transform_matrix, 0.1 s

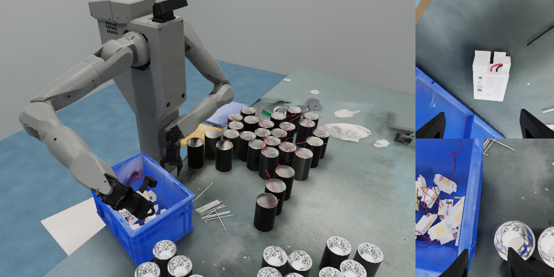R 454 -561 330, 6 57 -82, 99 -12 -1, 35. L 204 -153 88, 16 -29 -94, 70 71 -10, 66. Camera 1096 -1131 1212, -46 68 -56, 83 56 0
right matrix: 0.107 0.992 0.063 0.454 0.813 -0.124 0.570 -0.561 0.573 -0.010 -0.820 0.330; gripper: 0.035
left matrix: -0.693 0.702 0.164 0.204 0.645 0.706 -0.295 -0.153 -0.322 -0.098 -0.941 0.088; gripper: 0.066

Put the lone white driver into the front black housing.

right matrix: 0.107 0.992 0.063 0.454 0.813 -0.124 0.569 -0.561 0.573 -0.010 -0.820 0.330; gripper: 0.036
left matrix: -0.668 0.719 0.190 0.209 0.660 0.691 -0.295 -0.150 -0.343 -0.071 -0.936 0.082
